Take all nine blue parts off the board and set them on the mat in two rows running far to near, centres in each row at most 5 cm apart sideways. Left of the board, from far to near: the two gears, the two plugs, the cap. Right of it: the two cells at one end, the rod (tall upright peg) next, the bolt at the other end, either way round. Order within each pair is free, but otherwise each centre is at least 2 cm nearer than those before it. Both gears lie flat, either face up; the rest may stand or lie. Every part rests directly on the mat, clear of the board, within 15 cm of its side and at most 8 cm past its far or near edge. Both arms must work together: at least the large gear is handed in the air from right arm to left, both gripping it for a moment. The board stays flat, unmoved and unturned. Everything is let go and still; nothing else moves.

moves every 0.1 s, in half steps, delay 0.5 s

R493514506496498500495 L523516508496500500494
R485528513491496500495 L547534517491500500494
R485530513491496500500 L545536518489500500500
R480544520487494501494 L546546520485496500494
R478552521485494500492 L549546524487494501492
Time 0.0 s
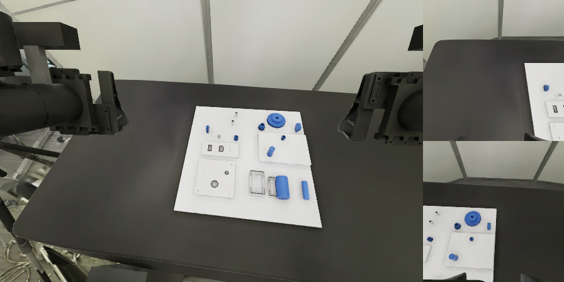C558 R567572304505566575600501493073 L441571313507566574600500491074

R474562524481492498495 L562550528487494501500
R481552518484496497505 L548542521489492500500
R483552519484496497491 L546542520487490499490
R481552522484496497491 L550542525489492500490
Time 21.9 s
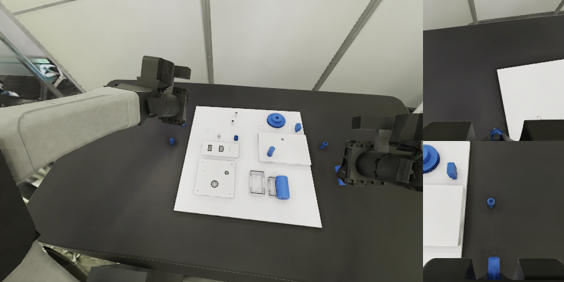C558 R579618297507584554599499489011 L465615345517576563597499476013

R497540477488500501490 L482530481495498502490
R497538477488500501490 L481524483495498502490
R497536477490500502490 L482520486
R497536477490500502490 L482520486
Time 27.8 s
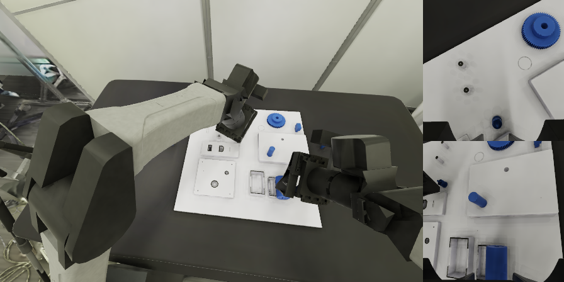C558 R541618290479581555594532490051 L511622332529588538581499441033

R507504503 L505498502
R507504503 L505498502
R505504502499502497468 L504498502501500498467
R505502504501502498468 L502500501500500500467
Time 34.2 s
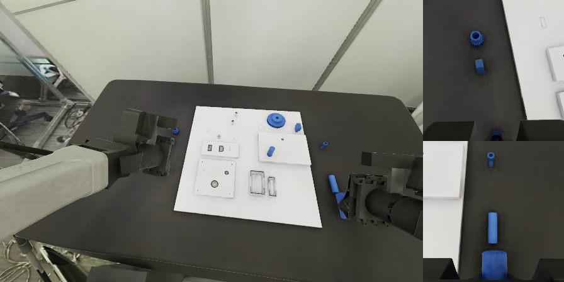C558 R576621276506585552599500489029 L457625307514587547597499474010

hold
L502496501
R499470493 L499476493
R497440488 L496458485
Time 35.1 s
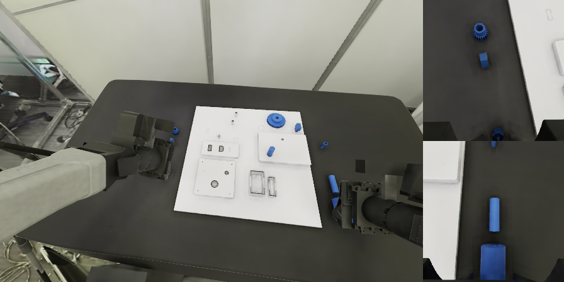C558 R575623269503590543599501490050 L456624305513588546597499474031

R475478570 L501432503508500497500
R478472575509502500500 L502442505508500497500
R473470585509502500500 L503446503507500499500
R465470598509500500500 L500442500507500499500
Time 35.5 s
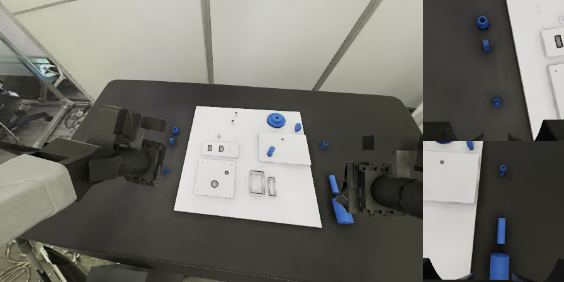C558 R572609282502587548600500495050 L454611298513589544597499474031

R473472576508502501500 L502448505508500497500
R473472576508500501500 L503460512508500497500
R472472584508500501500 L503472512507500499500
R463472598508498501500 L504478511
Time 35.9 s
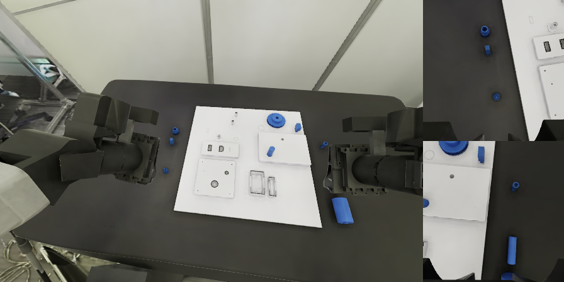C558 R569610290502588547600500497050 L453604296513589545597499474031

R469476574506500501500 L504478511
R468476573506500501500 L504478511
R465476579506498501500 L504480511
R459476593505498502500 L502488505
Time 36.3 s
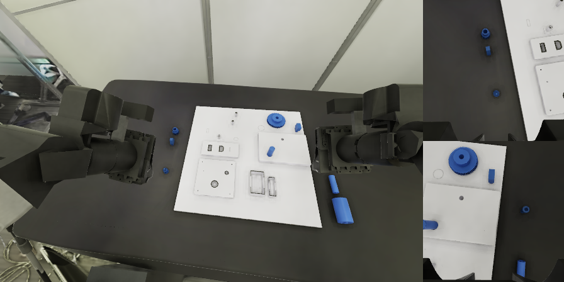C558 R564608303501588548600499500050 L453600295513588546597499474031

R467478570 L502494501
R468480571505500502500
R466482577505498502500
R462482586506498501500
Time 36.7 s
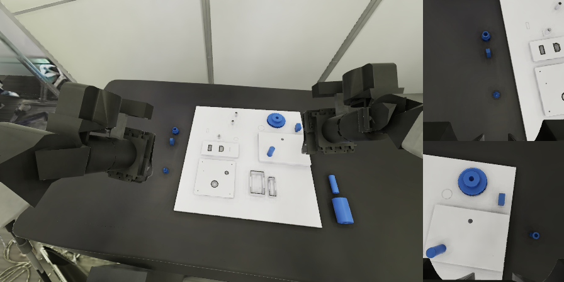C558 R561608313500587548600499502050 L453598296513587547597499474031

R463486569
R470492559504500502500
R475498550
R480502546
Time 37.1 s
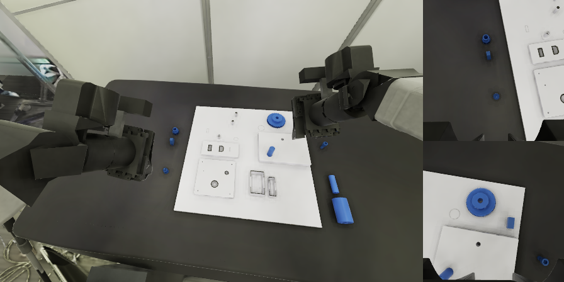C558 R557607326498587549600499505050 L453597296514587548597499474031

R479502537504500502500
R478498534
R479494532
R480492530505500502500
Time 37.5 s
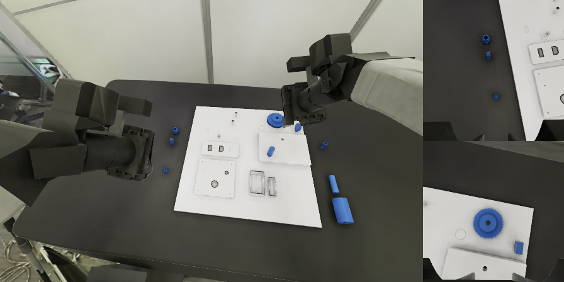C558 R553608334497587549600499507050 L453597296514587548597499474031

R480494530
R480494530
R479494528
R480492522
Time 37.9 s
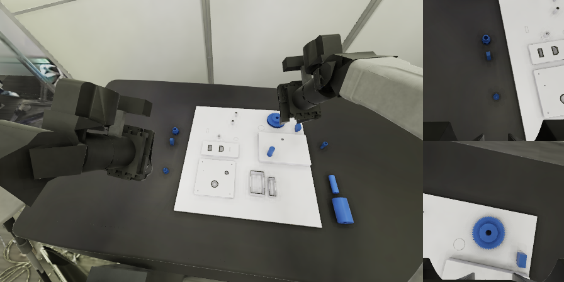C558 R553610339497587548600499507050 L453597296514587548597499474031

R482488516
R483486514
R483486514
R486490511
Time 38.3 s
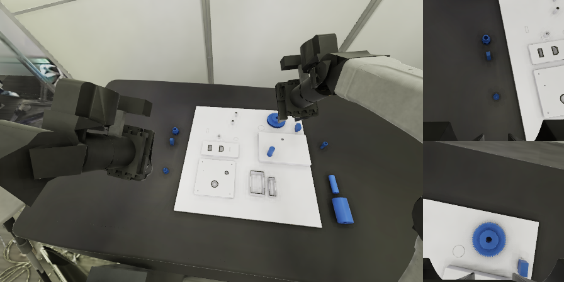C558 R552611341497587549600499507050 L453597296514587548597499474031

R490496507
hold
hold
hold
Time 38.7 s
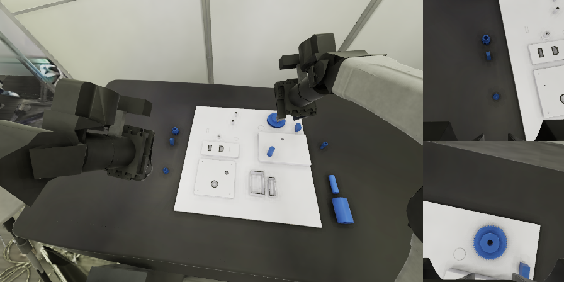C558 R551611342497587549600499508050 L453597296514587548597499474031

hold
hold
R500520515
R500540530
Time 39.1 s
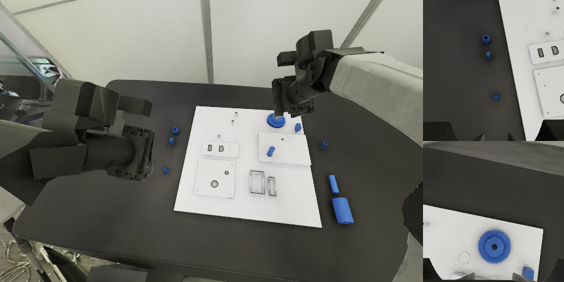C558 R550610343496586550600500507050 L453597296514587548597499474031

R498556539
R499558537
R499544532
R500526530
R499510522
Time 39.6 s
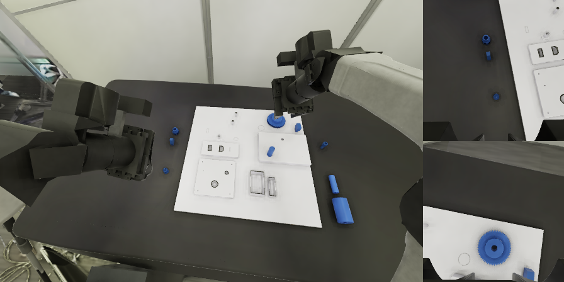C558 R550612346496586551600500507050 L453597296514587548597499474031

R501500513
R502502505
R502502505
R502502505
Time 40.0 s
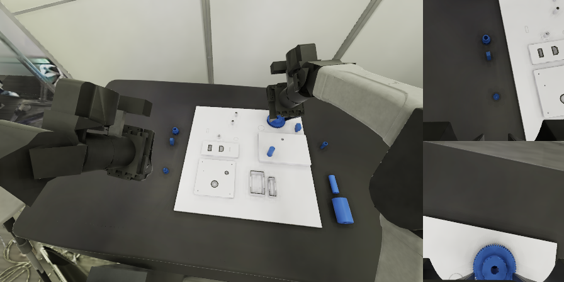C558 R549622350496587549600500507050 L453597296514587548597499474031

R502502505
R501502503502500501466
R502502501500500500466
R501502498500500500480
R502502496498500499487
R502502496498500499487
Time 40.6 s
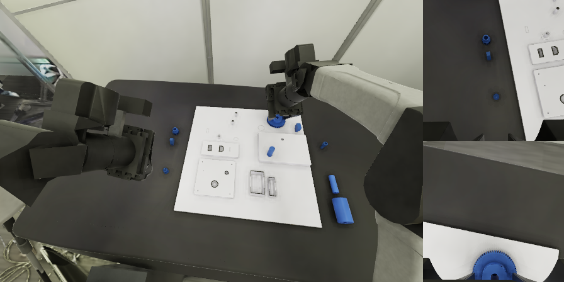C558 R549622352496587550600500507050 L453597296514587548597499474031

R502502496498500499487
R501490498
R503478499
R501456503
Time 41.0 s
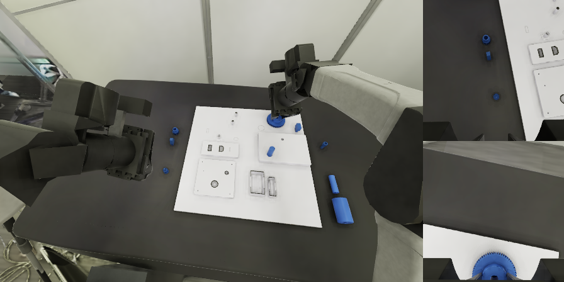C558 R549622352496586551600500507030 L453597296514587548597499474031

R500436511
R500430515506500501490
R500434515506500501490
R500460509
R501482507
R501496503
